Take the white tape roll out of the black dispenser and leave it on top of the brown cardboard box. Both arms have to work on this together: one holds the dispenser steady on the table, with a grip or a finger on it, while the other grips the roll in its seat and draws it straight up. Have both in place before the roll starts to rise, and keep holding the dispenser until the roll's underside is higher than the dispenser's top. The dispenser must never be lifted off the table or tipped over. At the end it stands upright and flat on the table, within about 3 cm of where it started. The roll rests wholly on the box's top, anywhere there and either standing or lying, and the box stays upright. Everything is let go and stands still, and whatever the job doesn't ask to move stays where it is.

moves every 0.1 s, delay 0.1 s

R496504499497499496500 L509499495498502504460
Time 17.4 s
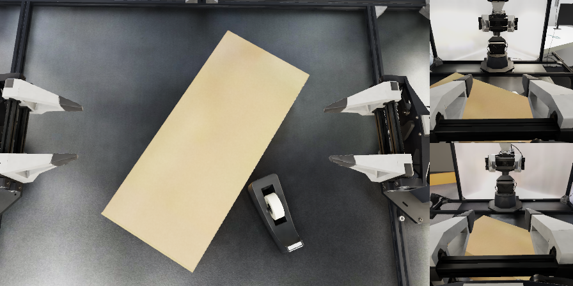C574 R542618291400493497497499600062 L462620291600497501501499400061

R492509498494499492500 L518499490496504508460
R487513497490499489500 L529497484495505512460
R485511496487499488500 L536496480495506515472
R489505495490499491500 L528495485496505511486
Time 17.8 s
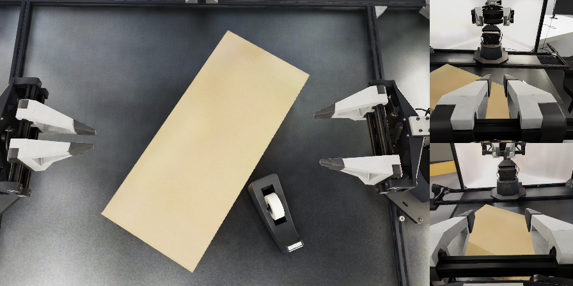C574 R539625291400507496497509600062 L470621287599512496496493400000

R490505495490499491500 L528497486497504511500
R489507494489500490500 L532498484496503512500
R490505495491500491500 L527498486497503510500
R491506494490500491500 L528500484498502511500
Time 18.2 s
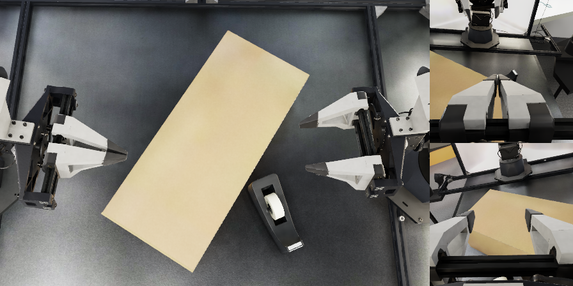C574 R536629290402518495498519598062 L478623283596525492494489401000

R491507494489501490500 L532501484497500512500
R492505494490500492500 L529500485499500511500
R492505494491501491500 L529500485501499510500
R492506494490502490500 L532502485501498511500
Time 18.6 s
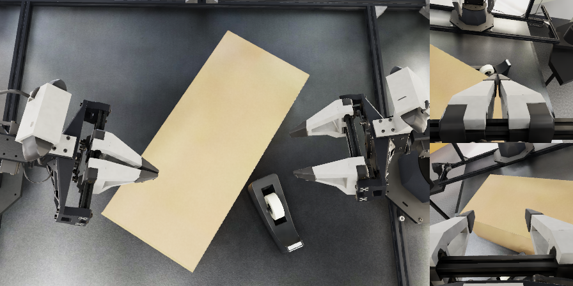C574 R534634288405530494503530595062 L488626278591540490497483402000

R493505494491502491500 L529501486501498509500
R493505494491502491500 L529503486501497509500
R493506493491502490500 L532505486501495510500
R494504494493502492500 L529504487501495509500
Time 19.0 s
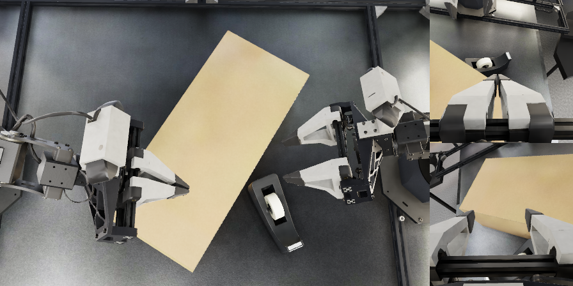C574 R531640287411545492513541590062 L500632272583556494505483402000

R495505493492503491500 L529505486502494508500
R495507493492503490500 L530507486502493508500
R495505493493503491500 L527505487502494506500
R495505494493504491500 L527506488503492506500
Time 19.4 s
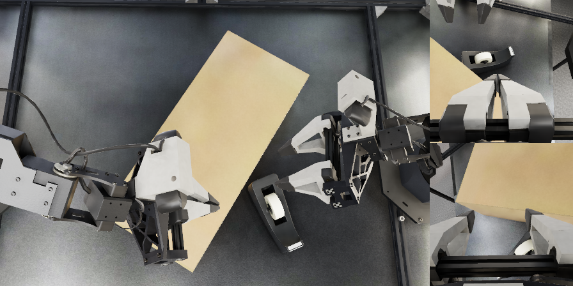C574 R530646285418557491524548585062 L510639268575566502515486402000

R496506493492504490500 L529508488503489506500
R497504494494503491500 L525505488503491504500
R497506494493504490500 L524506488504490503500
R497507492492506489500 L526508489505487502500
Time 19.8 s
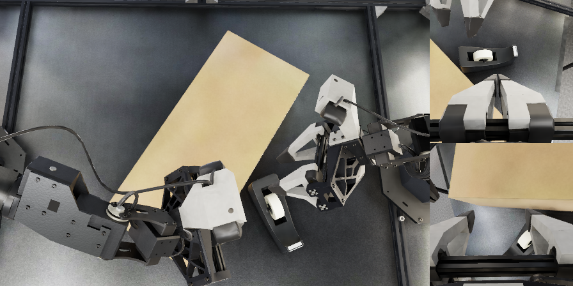C574 R530650284426566490534550580062 L518645264568573512527491404000

R498504493493505491500 L521503491504489501500
R499505493494505490500 L520505490505488500500
R499507493493507488500 L523507490506485499500
R501510491492509486500 L523512489508483497500
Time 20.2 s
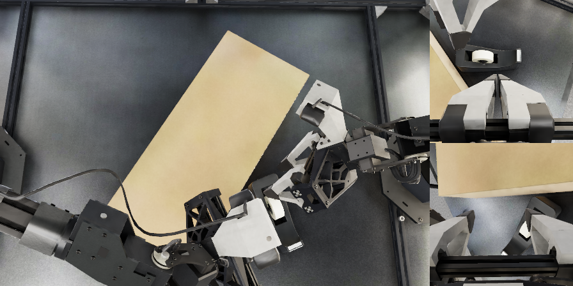C574 R530656282436576490548550572062 L525654261560575527542498409000

R502511491493509485500 L521511488508482496500
R502510491494509485500 L518508490508482494500
R503509492494510484500 L516508493508482493500
R504508492495510484500 L512507494508482491500
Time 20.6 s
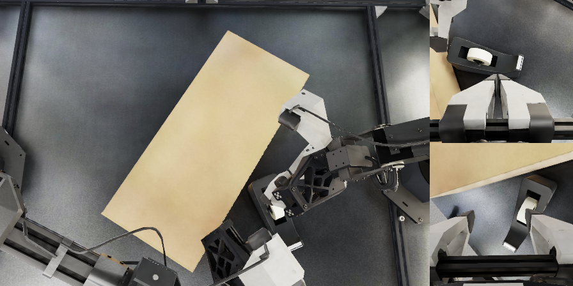C574 R532662280452587490567543560062 L532665257552572547561506421000

R504507492496510486500 L509504495508483490500
R502502493497506491500 L506494497506488491500
R502500494498506493500 L504491497505490491500
R502499495498506493500 L504489499504490490500
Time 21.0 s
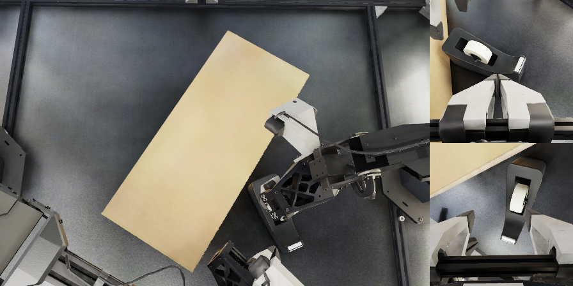C574 R534667278468594491580532550062 L534674256546564562575509434000

R502499495499506493500 L503491499504491491500
R501498496499505494500 L502488498503492491500
R500496496499502497500 L502483498502495493500
R500495496499502498500 L502482498501496493500
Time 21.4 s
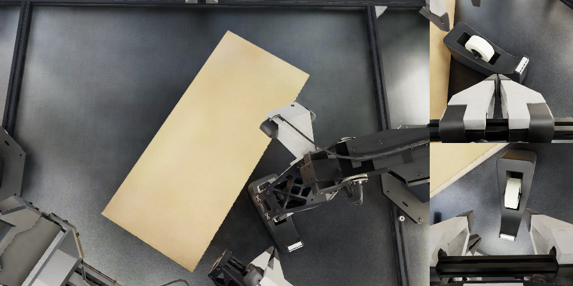C574 R535670277477597491587524544062 L534678256543558569582508443000

R500495496499503498500 L502483500501495492500
R501496496500504497500 L501485501502494492500
R501496496500504496500 L502485500503494492500
R500495496499502498500 L502482499502496493500
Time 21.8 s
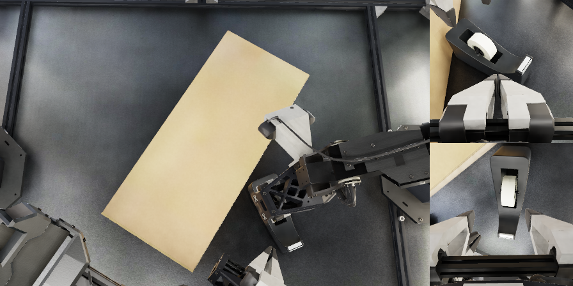C574 R536671276483598492590519539062 L534680256540554574586506449000

R498493498 L502480498501498494500
R498492498 L502478499500499494500
R497491499 L502477499499499495500
R497491499 L503477499499499495500
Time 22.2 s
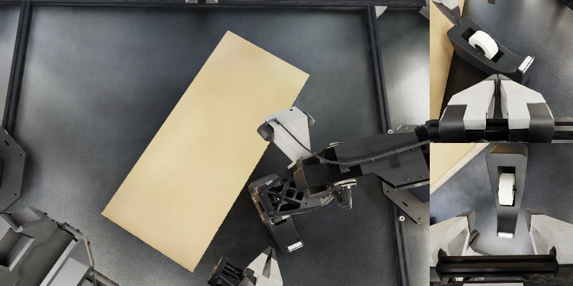C574 R536672276485599492591517538062 L534681256540553575587505450000

R498492499 L502478499499500496500
R498492499 L502479499500500496500
R498493499 L502482499499500497500
R499495499 L501486500
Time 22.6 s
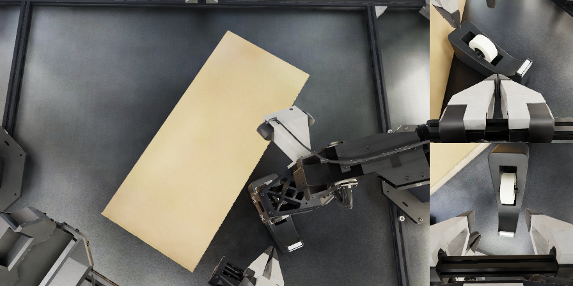C574 R536670276484598492591518538062 L534678256541552575587504450000

L501491499
L501495499
hold
hold
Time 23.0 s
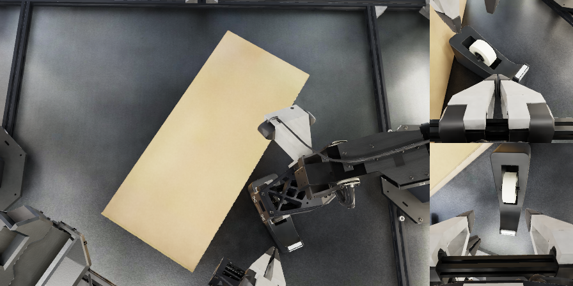C574 R536669276483598491590519538062 L534676256542552575587502451000

hold
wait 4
R501511500501501500481 L506510509
R502521499501502500481 L513518518
R503521499500501499489 L512517517
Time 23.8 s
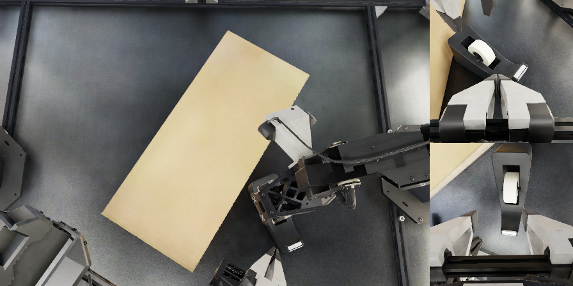C574 R535670275482598492590520538049 L535676256543552574586501450000

R504523500 L511525522
R504524501 L510529521
R504525501501501498500 L510531518
R504519501 L507524515
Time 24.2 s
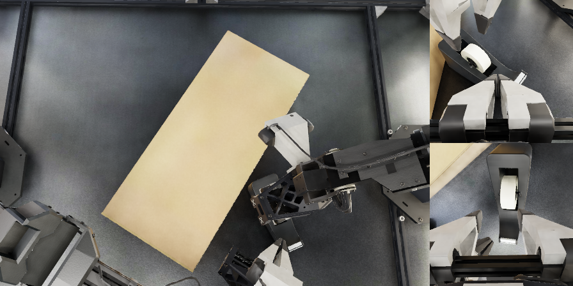C574 R536676275481598492591521537043 L539680260543552574586500449000

R504517501 L504523513
R503517501 L503523511
R503517501 L502524509
R504516501 L501523509
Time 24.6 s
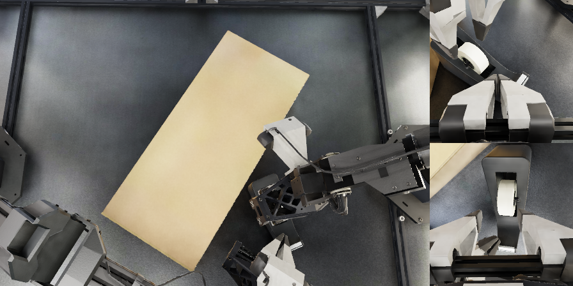C574 R535680275481598492591521536043 L540684262543552574586500449000

R504513502 L501519509
R504512502 L500519509
R504512501 L500522509
R504513501 L500525508
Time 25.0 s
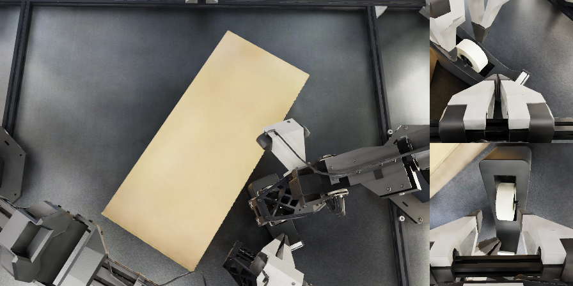C574 R535683275481598492591521536043 L541685262543552574586499450000

R504511501 L500526508501499502500
R504509501 L499526509501499503500
R505507501 L498525508501499504500
R504507501 L498525509501499504500
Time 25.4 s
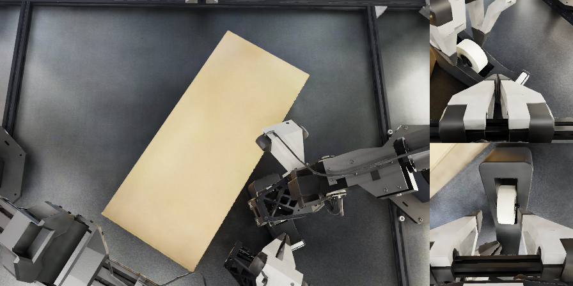C574 R535684275481598492591521536043 L541685262544550574587498450000

R504507502 L498525509501499504500
R504506501 L498525509501499504500
R503504501 L498526508501499504500
R502503501 L498525508501499504500
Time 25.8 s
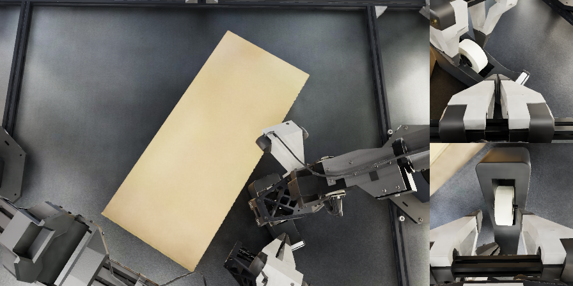C574 R536685275482598492591520536043 L541685262544550574587498450000

R501502501 L498525508500499504500
L498525508500499504500
L498525508500499504500
L498525508500499504500
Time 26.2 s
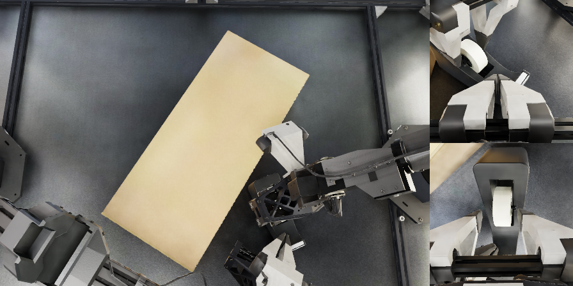C574 R536686275483598493591519536043 L541685262544550575587498450000

L498525508500499504500
L497525507500500504500
L498525508500499504500
L498525508501499504500
L497524508501499505500
R500500500 L500500500500500500500
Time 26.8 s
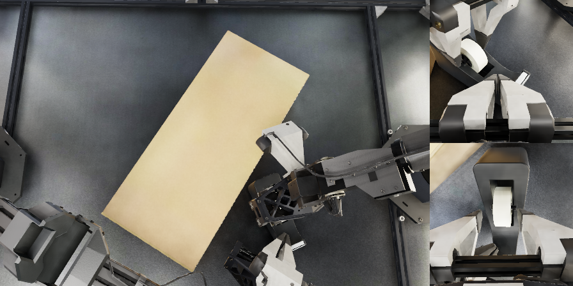C574 R536686275483598493591519536043 L541685262544550575587498450000

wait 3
L497501501501502503500
L494500503503504506500
L493503508505508510500
L494504512507509513500
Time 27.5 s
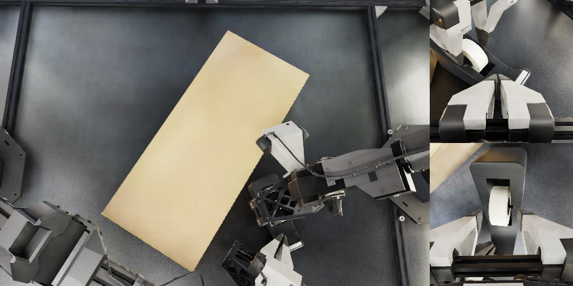C574 R537686275483598493591519536043 L540687262544551574585503447000

L497498511505506508500
L500498510504504506500
L501500509504504505500
L501502509504504505500
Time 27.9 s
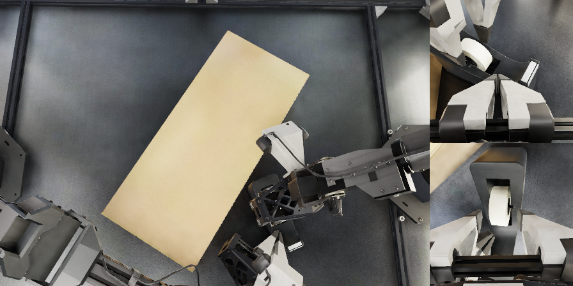C574 R537686275483598493591519536043 L539689264545552573579515440000

L500502508502502504500
L500505508
L500508509
L499511508
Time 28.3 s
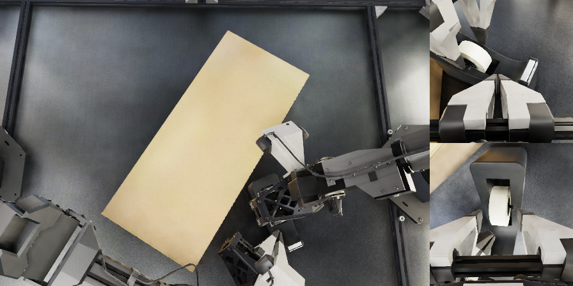C574 R537686275483598493591519536043 L539689264546551572576519438000

L499511508
L499511508
L499511507
L499510507
L499510507
L499510507
L499510509
L499510507
L499510507
L499511508
L499510507
L499510508
L499511508
L499510508
L499510508
L499511508
L499511509
L499510508
R500500500500500500460 L499512509
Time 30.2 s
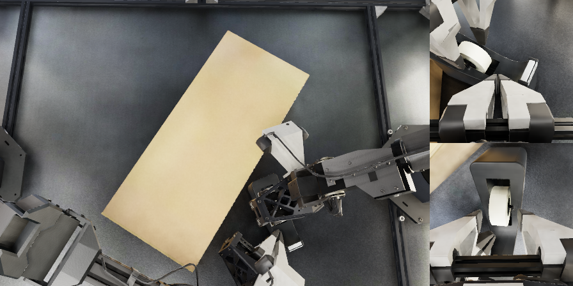C574 R537686275483598493591519536043 L539689264547551572576519438000

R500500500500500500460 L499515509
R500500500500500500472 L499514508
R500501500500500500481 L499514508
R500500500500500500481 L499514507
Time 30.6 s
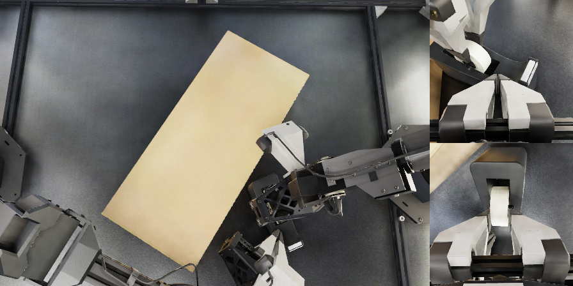C574 R537686275483598493591519537020 L539689264547551572576518438000

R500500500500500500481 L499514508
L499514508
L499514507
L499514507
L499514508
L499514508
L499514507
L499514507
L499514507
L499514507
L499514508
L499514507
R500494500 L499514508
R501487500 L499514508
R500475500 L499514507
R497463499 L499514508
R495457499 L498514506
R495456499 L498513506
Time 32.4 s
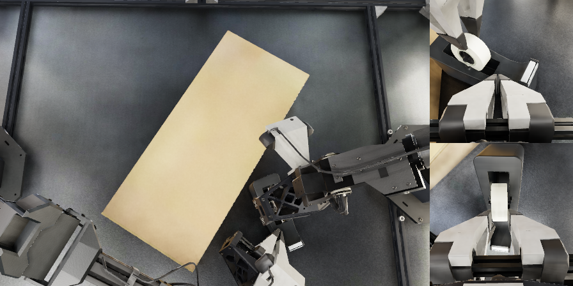C574 R538678275485599493591517537011 L539689264547551572576518438000

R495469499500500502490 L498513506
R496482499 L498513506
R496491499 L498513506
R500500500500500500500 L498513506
